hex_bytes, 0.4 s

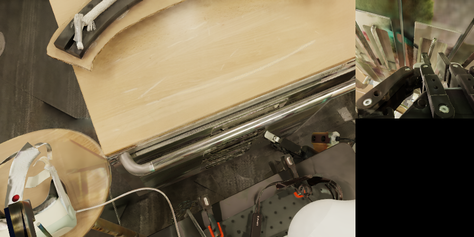R 260 1072 295, -85 -26 46, -14 95 28, 17. Camera 798, 0 95 31, 100 0 0

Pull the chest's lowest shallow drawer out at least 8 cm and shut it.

817800892800800800CD2
